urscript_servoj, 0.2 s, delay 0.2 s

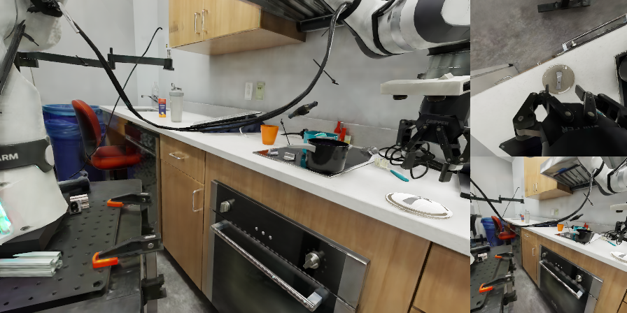R joints -18 51 4 -66 -3 116 -8, 733 -209 71, 0 1 -100, 10 99 1, 69. Camera 209 -476 201, 37 89 -26, 93 -36 6
servoj([-0.3220, 0.8841, 0.0655, -1.1494, -0.0559, 2.0307, -0.1429])
rq_move(56)

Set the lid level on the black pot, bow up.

servoj([-0.3127, 0.9489, 0.0541, -1.1566, -0.0580, 2.1065, -0.1207])
rq_move(158)
